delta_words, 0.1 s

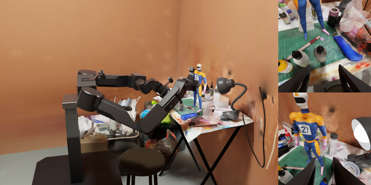R 358 553 1661, 65 23 73, 75 -1 -66, 31. L 223 670 1732, 81 59 0, 1 -1 -100, 52. Base. Camera 771, 0 34 94, 100 0 0

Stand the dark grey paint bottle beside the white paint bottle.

R right 0 open 1 L left 1 up 3 away 3 tipaway 1 open 1 B500500500
